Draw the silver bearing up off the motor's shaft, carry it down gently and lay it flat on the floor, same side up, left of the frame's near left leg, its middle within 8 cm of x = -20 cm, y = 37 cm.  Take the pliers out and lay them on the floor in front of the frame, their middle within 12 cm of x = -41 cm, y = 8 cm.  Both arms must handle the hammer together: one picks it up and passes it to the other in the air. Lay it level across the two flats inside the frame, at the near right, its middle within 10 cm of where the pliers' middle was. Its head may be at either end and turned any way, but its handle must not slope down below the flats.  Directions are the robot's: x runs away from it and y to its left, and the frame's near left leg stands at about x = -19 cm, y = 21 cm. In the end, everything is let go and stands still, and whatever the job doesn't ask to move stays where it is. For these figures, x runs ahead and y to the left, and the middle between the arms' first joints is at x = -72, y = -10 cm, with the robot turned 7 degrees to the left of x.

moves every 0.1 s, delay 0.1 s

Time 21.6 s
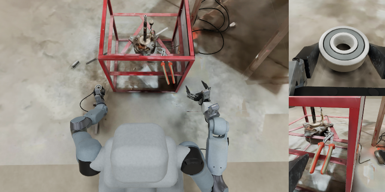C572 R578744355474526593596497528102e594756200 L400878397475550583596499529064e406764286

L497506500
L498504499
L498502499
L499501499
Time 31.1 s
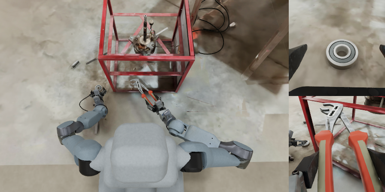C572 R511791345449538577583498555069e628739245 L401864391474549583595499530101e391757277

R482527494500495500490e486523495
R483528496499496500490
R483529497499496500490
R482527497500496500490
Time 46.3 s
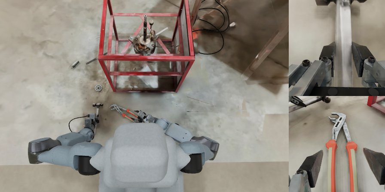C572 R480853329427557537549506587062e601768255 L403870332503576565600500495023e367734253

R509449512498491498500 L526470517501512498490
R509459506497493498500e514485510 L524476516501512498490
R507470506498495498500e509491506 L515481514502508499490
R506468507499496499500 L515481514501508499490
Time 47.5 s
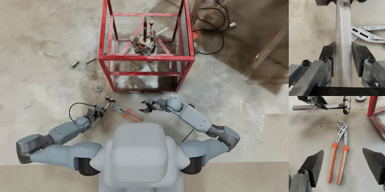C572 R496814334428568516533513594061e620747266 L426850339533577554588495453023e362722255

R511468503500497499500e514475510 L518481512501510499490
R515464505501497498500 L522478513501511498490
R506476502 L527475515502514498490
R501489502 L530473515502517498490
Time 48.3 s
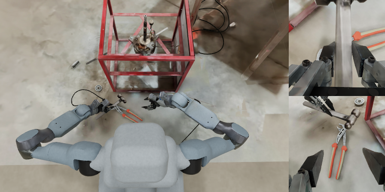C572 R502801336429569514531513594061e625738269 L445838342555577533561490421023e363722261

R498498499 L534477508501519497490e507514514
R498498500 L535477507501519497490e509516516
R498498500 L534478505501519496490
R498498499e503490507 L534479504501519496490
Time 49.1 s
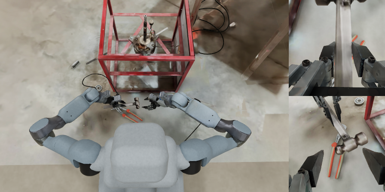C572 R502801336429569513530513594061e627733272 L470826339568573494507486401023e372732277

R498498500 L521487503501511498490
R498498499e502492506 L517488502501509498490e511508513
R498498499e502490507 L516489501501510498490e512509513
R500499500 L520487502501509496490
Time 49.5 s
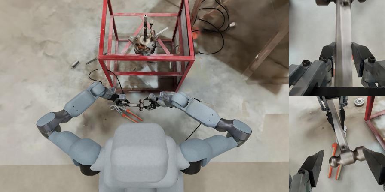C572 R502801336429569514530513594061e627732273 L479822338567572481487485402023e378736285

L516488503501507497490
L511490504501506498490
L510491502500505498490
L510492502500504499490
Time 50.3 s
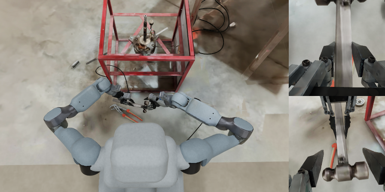C572 R501801336428569513530513595061e628728275 L486819337566570471474485405023e383738292

L504494503
L502495502
L502495502
L502496502
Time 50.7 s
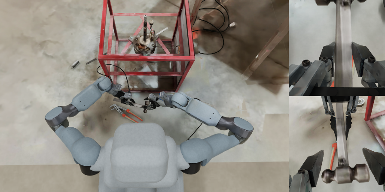C572 R501801336429569513530512595061e627728276 L487819337565569470472485405023e385738293

L501497501
L501497501
L501497501
R493512500 L501497501
R488522501 L502497501
R488525499 L501497501
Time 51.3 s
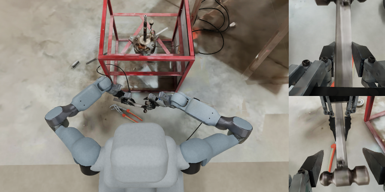C572 R500803336428568514530512595061e627729276 L487818337566569470472486405023e385738293

R492522499 L501498501
R493518500 L501498501
R494516499
R496514500
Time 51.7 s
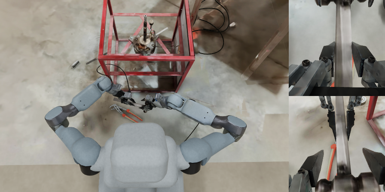C572 R496810337428568514530512595061e623734279 L487818338566569470472486405023e385738293

R497511499499500500500e496501507
R497510499e497499507
R497508501
R497508501
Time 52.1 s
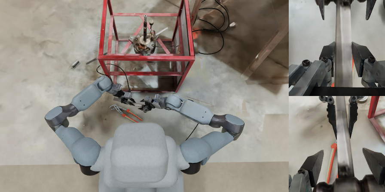C572 R494814336428568513530513595061e622735281 L487818338566569470472486405023e385738293

R497508501
R498506501
R499504499
R500503499
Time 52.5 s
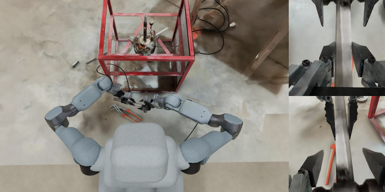C572 R493816337428568513530513595061e621736282 L487818338566569470472486405023e385738293

R500503499
R500502499
R500502499
R500502499
R500502499
R500502499
R500502499
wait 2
R500500500499500500460
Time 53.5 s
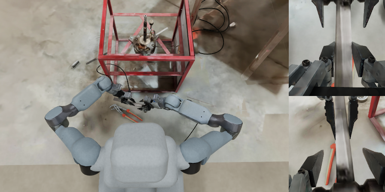C572 R493816337428568513530513595061e621736282 L487818338566569470472486405023e385738293

R500500500499500500460
R500500500500500500460
R500499500500500500469
R500499500500500500478
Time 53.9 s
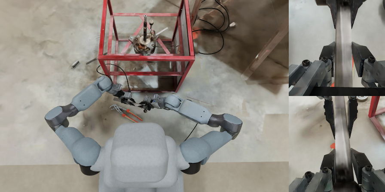C572 R493816337428569513530513595023e621736282 L487818338566569470472486405023e385738293

R500499500500500500478
R500499500500500500478
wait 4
L500500500500500500540
L500500500500500500540
L499502500501500501540
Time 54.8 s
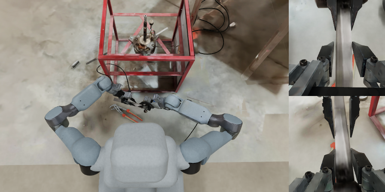C572 R494817336429569513530514594023e621736282 L488817338567568470472486405037e385738293

R498496502 L497506497500500501523
R498496503 L497505497499500501510
R498497502 L496505497
R498497502 L496505497
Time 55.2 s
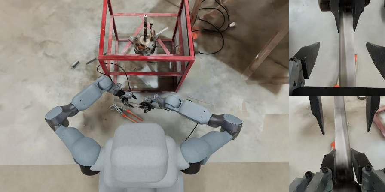C572 R494818336429569512530514594023e621736282 L488816339567569471472487405069e385738294

R498497502 L496505497
R498497502 L497505497
R498497502 L497505497
R498497502 L497504498
R499498502 L488498502499498501500
R499498501 L479491505499496501500
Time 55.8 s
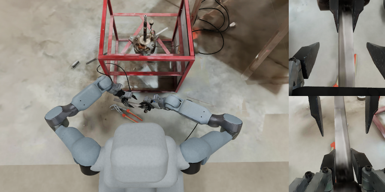C572 R494817336429569513530514594023e621736282 L487816338566569471472487405069e384737293

L473484510500494500500
L473480512501494500500
R508490504502503502490 L471481512501494500500
R517482508504506502490 L472480512500495500500
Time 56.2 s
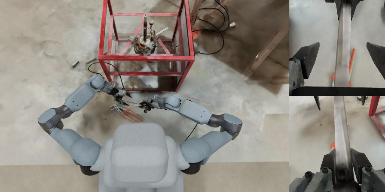C572 R494816336428568513530513594023e622736281 L477810342568569476480486403069e378733289

R524477510504509502490 L476483510500496500500
R524475508504509503490 L480486510501496500500
R523473507505508503490 L481488508500496501500
R515483504503505502490 L488492505
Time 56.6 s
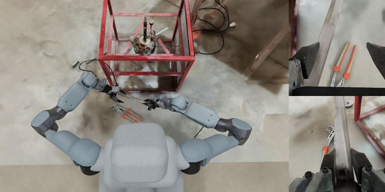C572 R504808341429565526541509591023e628729273 L468804346570569480485486402069e374729285

R515482504503506502490 L488491506500497500500
R520478506504508503490 L485490506500497500500
R526475509506509502490 L480488508500496500500e492486494
R517483506504506501490 L487491506e494487497
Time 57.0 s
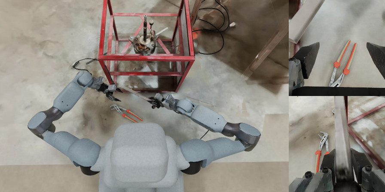C572 R512800344430561537550505586023e633722266 L463800348571568482489486402069e372726283

R516482505503506502490 L485494506501497501500
R520478509504509503490 L484492506500497501500
R527475513505511502490 L481488507500496501500
R517483507503507501490 L487491506
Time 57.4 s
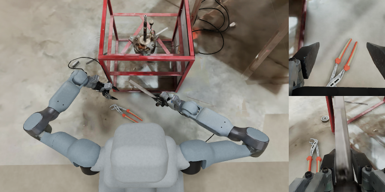C572 R520792348433557548560502580023e636715259 L457796350571569485493486401069e370722282

R515483509503508501490 L492495504
R519480515503511502490 L495497502
R517483515503509501490 L496498502
R514486518501511500490 L497499502
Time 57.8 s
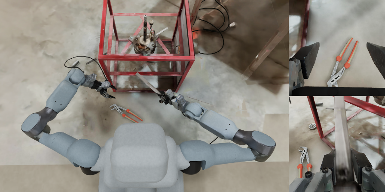C572 R528785353440554559570501571023e637709255 L454794351571569486495486401069e369721281

R514486523500515500490 L498500501e498493501
R512487532500518498490 Le498492501
R507489534499518498490 L497502500
R502492535498517499490 L498501500
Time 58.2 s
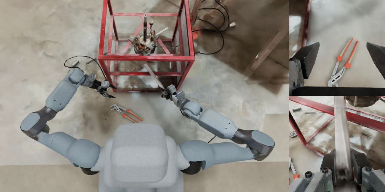C572 R534782363456556570585501553023e636712258 L454793351571569486495486401069e369719281

R504492537498517499490e485539526
R505495539499517498490e482541527
R508497539499517498490
R505499523499509499490
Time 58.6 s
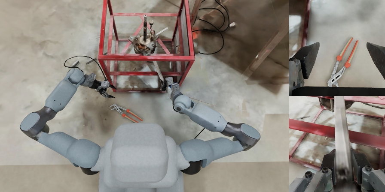C572 R536781377475560576595501530023e631726268 L454793351571569486495486401069e368719281

R505496523500507499490
R507499525500509498490 Le499493501
R506498526500509498490 Le499492501
R505497517500506499490
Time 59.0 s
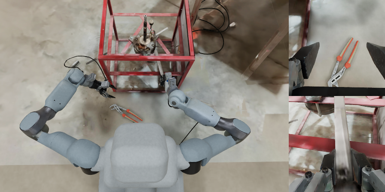C572 R537782385485562577598501518023e625733276 L454793351571569487495486401069e368718281

R505501512501504499490
R505505510501503499490e497499508
R504507509501503499490e497497508
R504507507
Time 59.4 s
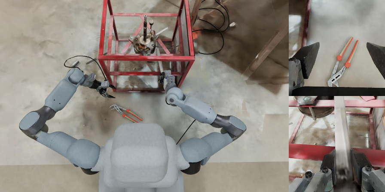C572 R537784389489562578599502513023e622736280 L454794351571569486495486401069e368717282

R503505506500502498490
R503502505
R503502504
R504504503 Le499494501
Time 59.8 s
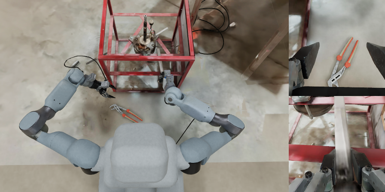C572 R537786391491563577599501511023e621736281 L454794351571569486495486401069e368717282

R503505502 Le499493501
R502503501
R502502501
R502501501
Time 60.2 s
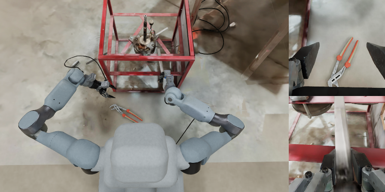C572 R538787391491563577599501511023e621737281 L454794351571569486495486401069e368715282

R502501501
R502501501
R502501501
R502501500
R502501500
hold
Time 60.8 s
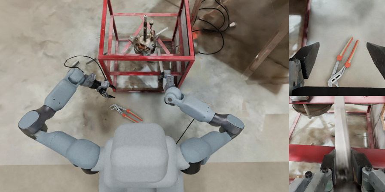C572 R538787391491562578599500511023e621737281 L454794351571569486495486401069e368715282

hold
R502501500500500500538
R502501500500500500538
R502502499500500499533
R501504498499500499514
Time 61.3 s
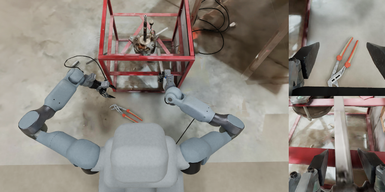C572 R538786392492561579599500510057e621737281 L454794351571569487495486401069e368715282

R500505497
R500505497
R501505497
R501505497
R501505497
R500505497
R501496488500496500500
R503487479502492500500
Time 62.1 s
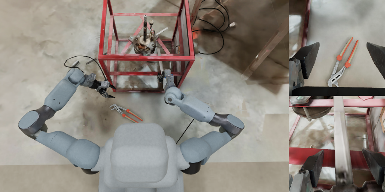C572 R538785392491561579599501511060e622735280 L454794351571569487495486401069e368715282

R505476467504487501500
R503468460505484502500
R505466459505484501500
R503469460505485501500
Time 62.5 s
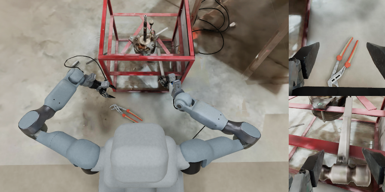C572 R539774380475555580595501530060e632722267 L454794351571569487495486401069e368715282

R503484475503492500500
R502498490
R499504496
R500504497
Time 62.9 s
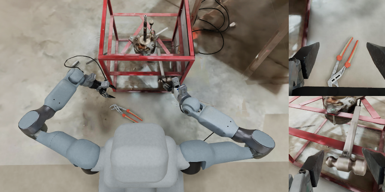C572 R540767372467551579592500539060e637711258 L454794351571569487495486401069e368715282

R500504498
R500504498
R500504498
R501504498
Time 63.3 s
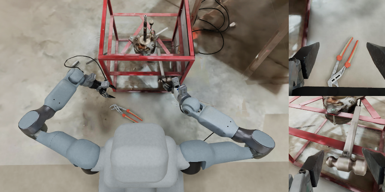C572 R540767372467551579592500539060e637711258 L454794351571569487495486401069e368715282

R501504498
R500504498
R500504498
R501504498
